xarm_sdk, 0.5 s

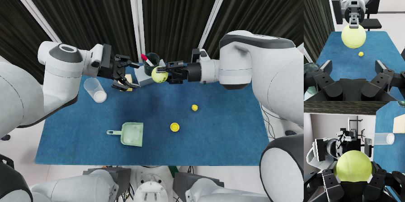R 450 -1 291, -7 99 -14, 1 -14 -99, 63. L 443 92 282, 7 -88 -47, -100 -8 0, 85. Camera 111 4 856, 37 3 -93, 8 -100 0
right.set_servo_cartesian([450.2, -0.9, 291.4, -98.3, -0.1, 4.2])
right.set_gripper_position(626)
left.set_servo_cartesian([442.9, 92.1, 282.1, -179.5, -61.9, -85.8])
left.set_gripper_position(849)

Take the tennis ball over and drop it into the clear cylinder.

right.set_servo_cartesian([449.7, 7.3, 290.4, -98.3, -0.1, 4.2])
right.set_gripper_position(225)
left.set_servo_cartesian([444.3, 92.2, 280.4, -179.9, -61.9, -85.4])
left.set_gripper_position(850)
